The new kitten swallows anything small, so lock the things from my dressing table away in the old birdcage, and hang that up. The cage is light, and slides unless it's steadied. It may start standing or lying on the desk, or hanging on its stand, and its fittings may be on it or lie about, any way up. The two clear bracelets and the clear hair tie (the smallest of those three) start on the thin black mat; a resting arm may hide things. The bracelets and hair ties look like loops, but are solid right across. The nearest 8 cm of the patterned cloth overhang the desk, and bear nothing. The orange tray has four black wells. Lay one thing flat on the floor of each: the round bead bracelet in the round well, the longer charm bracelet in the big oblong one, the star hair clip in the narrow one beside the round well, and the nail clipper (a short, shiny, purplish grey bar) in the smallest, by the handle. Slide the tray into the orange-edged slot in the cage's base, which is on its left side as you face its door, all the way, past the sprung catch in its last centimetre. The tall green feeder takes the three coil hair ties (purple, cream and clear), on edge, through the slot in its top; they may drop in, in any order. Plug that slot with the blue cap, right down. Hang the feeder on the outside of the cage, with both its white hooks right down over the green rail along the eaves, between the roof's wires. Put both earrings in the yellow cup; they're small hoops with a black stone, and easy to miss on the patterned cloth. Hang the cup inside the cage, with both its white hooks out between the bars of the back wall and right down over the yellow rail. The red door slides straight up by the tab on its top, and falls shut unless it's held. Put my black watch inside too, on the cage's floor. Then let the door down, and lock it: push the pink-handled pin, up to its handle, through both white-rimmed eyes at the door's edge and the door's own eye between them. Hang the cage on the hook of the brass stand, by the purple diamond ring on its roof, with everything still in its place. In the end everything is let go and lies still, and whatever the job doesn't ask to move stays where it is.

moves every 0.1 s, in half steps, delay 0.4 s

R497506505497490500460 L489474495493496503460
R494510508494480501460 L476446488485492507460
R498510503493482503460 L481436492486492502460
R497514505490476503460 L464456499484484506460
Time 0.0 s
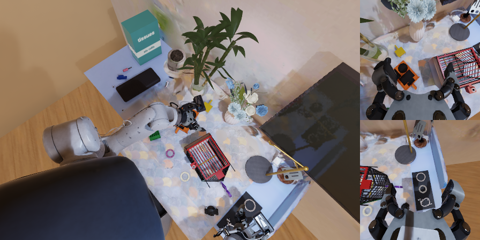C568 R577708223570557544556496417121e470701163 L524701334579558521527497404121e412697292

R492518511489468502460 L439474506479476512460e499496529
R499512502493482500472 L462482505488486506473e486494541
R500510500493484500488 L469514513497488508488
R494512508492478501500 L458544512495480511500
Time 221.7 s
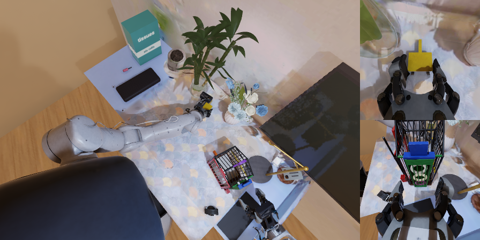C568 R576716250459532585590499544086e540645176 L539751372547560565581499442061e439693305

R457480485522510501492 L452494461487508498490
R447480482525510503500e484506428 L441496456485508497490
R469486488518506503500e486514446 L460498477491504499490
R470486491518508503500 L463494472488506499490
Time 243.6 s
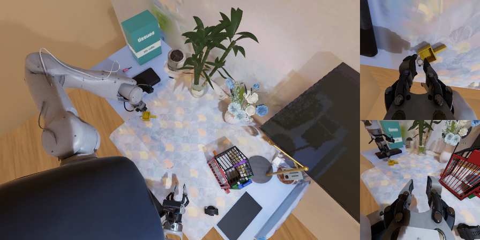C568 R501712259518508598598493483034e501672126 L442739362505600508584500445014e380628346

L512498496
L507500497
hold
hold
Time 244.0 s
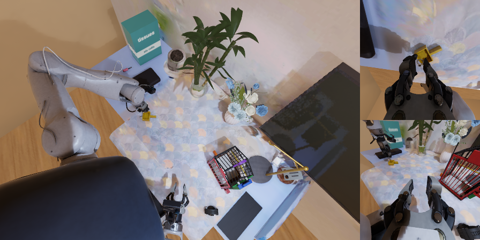C568 R501712259518508598598493483034e501672126 L445739361506600508583500445014e382628348

hold
hold
L500508500
L501518498
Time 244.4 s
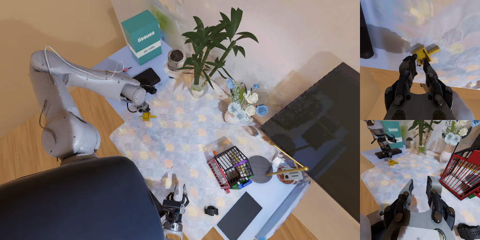C568 R501712259518508598598493483034e501672126 L446739360506600508583500444014e384628349

L498520499
L498512499
L500510500
L500512500
L497516500
L497516500
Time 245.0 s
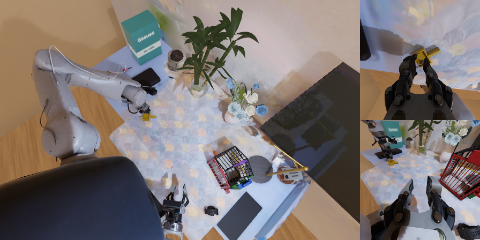C568 R501712259518508598598493483034e501672126 L446742360506600508583500445014e386628350

L497510500
L497504500500502500514
L498502499500500500508
L497502500500500500505
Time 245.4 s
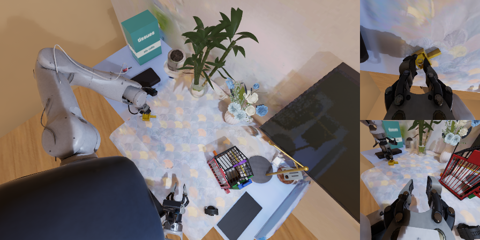C568 R501712259518508598598493483034e501672126 L446745360506600508583500445014e388628351

hold
hold
hold
hold
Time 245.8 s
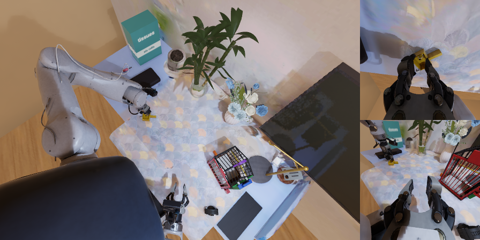C568 R501712259518508598598493483034e501672126 L446745360506599508583500444022e388628351

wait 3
L500482500
L500464500
L509454501
L509454501
L508472503
L508490503
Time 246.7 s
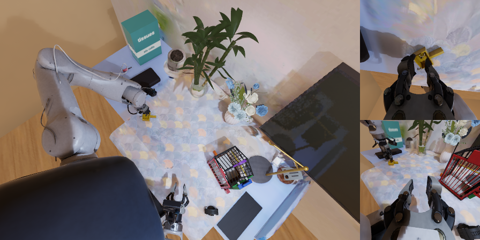C568 R501712259518508598598493483034e501672126 L445742360505600508583500444022e386628350

L504496501
L504498501
L504498501
L503498502
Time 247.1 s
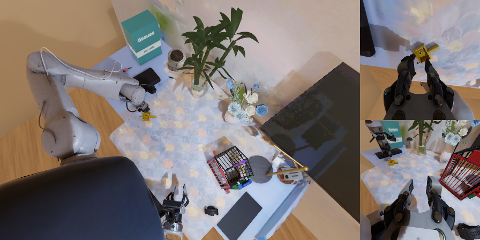C568 R501712259518508598598493483034e501672126 L445737360506600508583500444022e381628347

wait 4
L513496495498500499500e508500506
L545490481494502498500e534496521
L585482462490504498500e570490537
L612472444488508499500e600486546
L618468426486512502500e617482543
L610468413487512505500e625476534
L589466421491510509500e617472521
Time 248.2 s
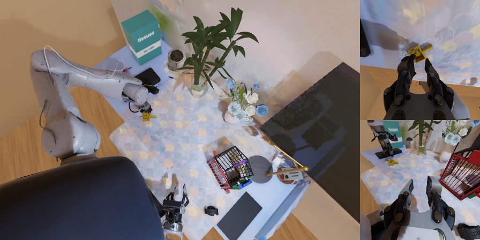C568 R501712259518508598598493483034e501672126 L455735356507600503583496444022e389627351

L567472429493510507500e594476509
L538484456495506504500e559484502
L513494485e524494500
hold
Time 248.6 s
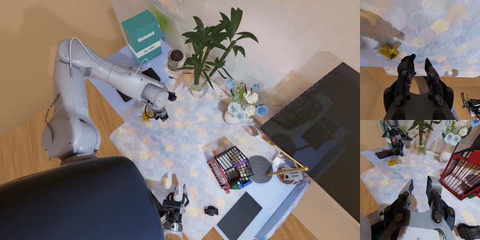C568 R501712259518508598598493483034e501672126 L474729342504600494580493440022e408624357

hold
hold
hold
L475506519504492501513
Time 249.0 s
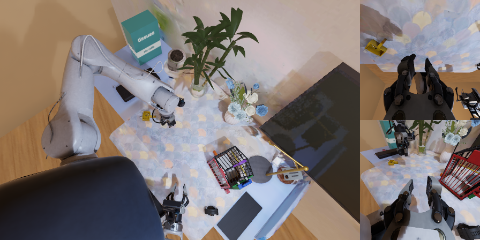C568 R501712259518508598598493483034e501672126 L481725334501600491578493437022e419621358

L452508537507484500513
L457506531504486501509
L459506530504486501500
L451506539507482500500
L442510545507480500500
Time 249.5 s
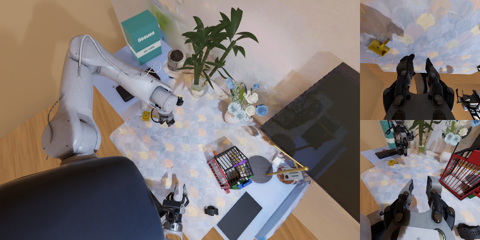C568 R501712259518508598598493483034e501672126 L477726338501600494581496442033e414621358

L467506523503488500500
L467504523503486500500
L453504536506482499500
L442510545507480500500
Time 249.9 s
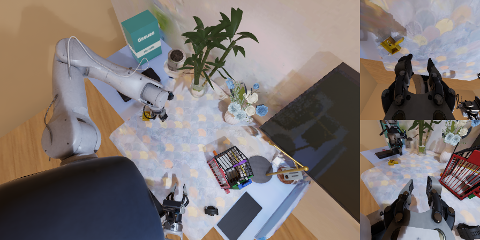C568 R501712259518508598598493483034e501672126 L468727344501600498586498450035e404623357

L464506524504488501500
L464504524504488501500
L453506536506484499500
L443510543507478500500
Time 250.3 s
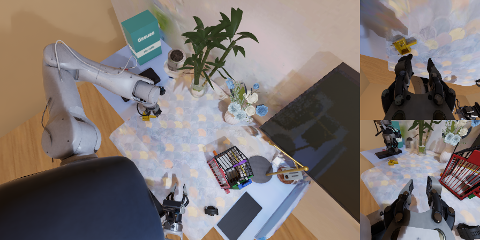C568 R501712259518508598598493483034e501672126 L460729351501600502592500460035e393626353

L466506528506486499500
L466504528506488499500
L455504539506484499500
L442508545506480499500
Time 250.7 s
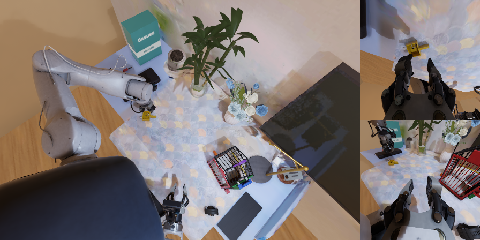C568 R501712259518508598598493483034e501672126 L451730357500600507595502470035e384629349

L466504528506486499500
L466506528506486499500
L455506537506484499500
L440508548507480500500e477492481
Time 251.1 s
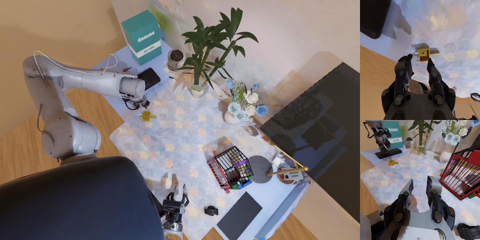C568 R501712259518508598598493483034e501672126 L442731364499599511598503480035e377631344

L465504529504488501500e490488493
L463504528506488502500
L454506538507482500500
L441508546507478500500
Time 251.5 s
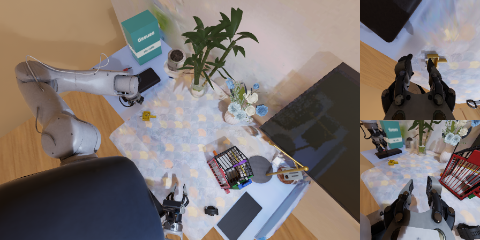C568 R501712259518508598598493483034e501672126 L432733372498599515600503493035e372631340

L464506526506488499500e493488495
L466506528506488499500e497486498
L454506538507484500500
L440508548507480500500
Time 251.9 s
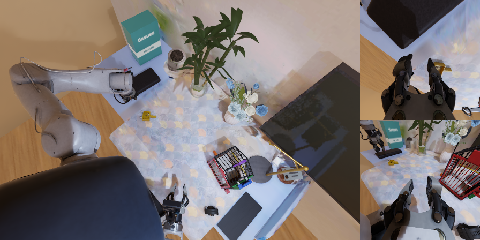C568 R501712259518508598598493483034e501672126 L425734378496598519600504503035e369631338

L464506526503488500500
L463504528504488501500
L455506537507484500500e500490500
L439510545509478501500e502490501
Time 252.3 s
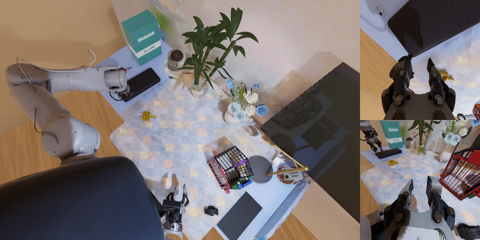C568 R501712259518508598598493483034e501672126 L414736386493597523599503516035e368630336

L463504528504488501500
L463504528506488499500
L456506535506484499500
L449508538506482502500e505496506
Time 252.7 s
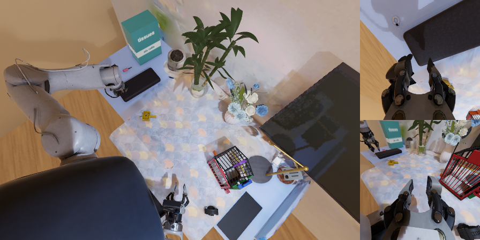C568 R501712259518508598598493483034e501672126 L406737393490596527596502527035e367630335

L465506529506488499500e509492509
L470504523504492501500
L470504518503492502500
L481504516503494500500
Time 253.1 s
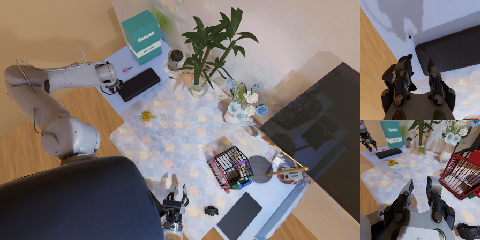C568 R501712259518508598598493483034e501672126 L399738399488595529593501536035e367630335

L488502514503494500500
L488502511
L490502510503496500500e510490510
L490502510e510488510
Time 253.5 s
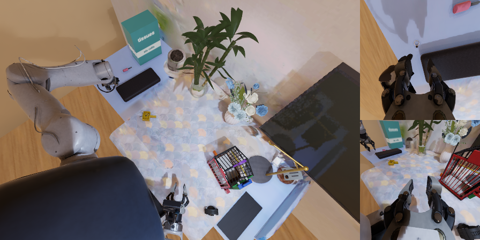C568 R501712259518508598598493483034e501672126 L393739403486594531591500542035e368629336

L488500511502496501500
L489500509
L495500504
L499502502
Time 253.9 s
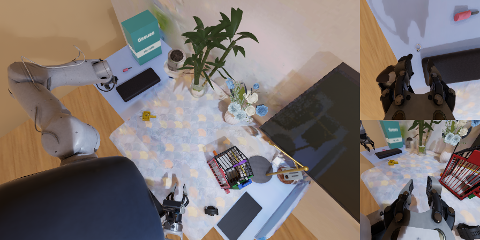C568 R501712259518508598598493483034e501672126 L391740405485594531589499545035e369629337

hold
hold
hold
hold
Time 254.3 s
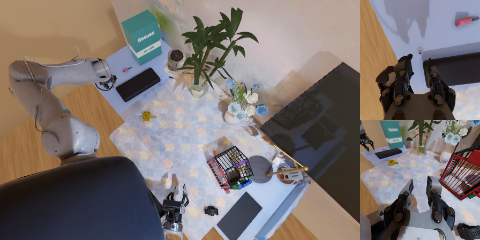C568 R501712259518508598598493483034e501672126 L389739406484593532589499546035e370628338

L497518508
L491536513498504499500
L490526510
L490522508
L496524509
L493524510
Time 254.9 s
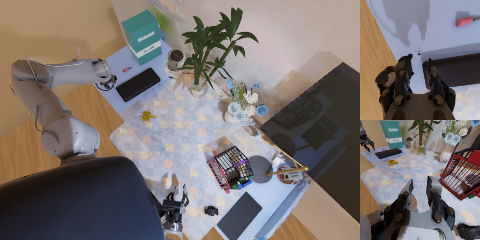C568 R501712259518508598598493483034e501672126 L389742408485594532589498546035e371629339

L495514507
L497512505
L497512505
L497512505
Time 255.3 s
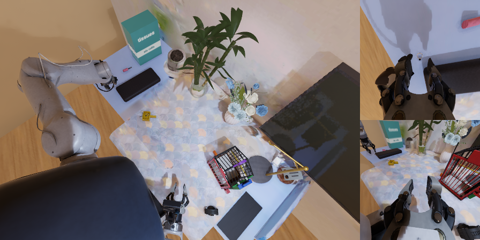C568 R501712259518508598598493483034e501672126 L387747409486594531589499545035e375630343

L497512505
L497514505
L495514507
L497506505502502501472
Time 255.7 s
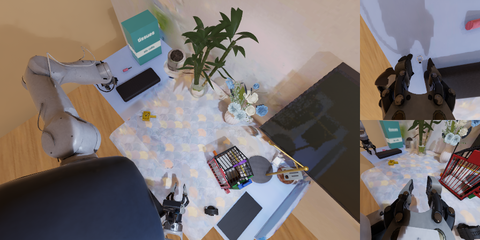C568 R501712259518508598598493483034e501672126 L387750410485594531589499545035e379631345

L498500503502502501472
L500500500500500500483
hold
hold
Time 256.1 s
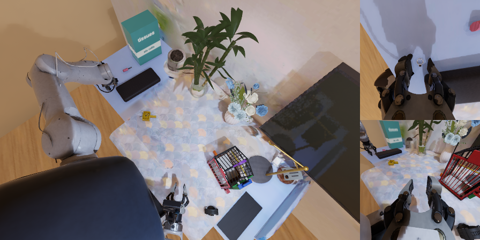C568 R501712259518508598598493483034e501672126 L386753411485594532590499544024e382631347

L502502497
L505502496
L505502496
L505502496
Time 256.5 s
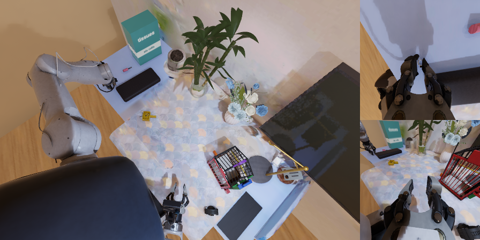C568 R501712259518508598598493483034e501672126 L386752412485593532590499544006e382631347

L505502496
L505502496
L505502496
L505502496
L503502495
L503502495
L505502496
L505502496
L503496495498500499532
L503488495497500498532
L502484497487500494521
